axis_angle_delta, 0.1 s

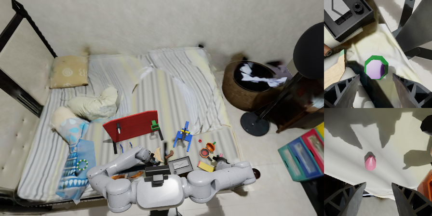R 278 -542 74, 64 -30 -71, 51 86 9, 34. L 243 54 140, -15 -28 -95, -87 49 -1, 44. Camera -106 -20 1524, 55 -4 -84, -10 -99 -2

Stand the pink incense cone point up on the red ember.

right position: -0.3 -0.6 -1.0; rotation: -0.82 -0.31 0.48 3.2; gripper: 4.1
left position: 0.0 0.0 0.0; rotation: 0.41 -0.21 0.89 0.1; gripper: 4.5
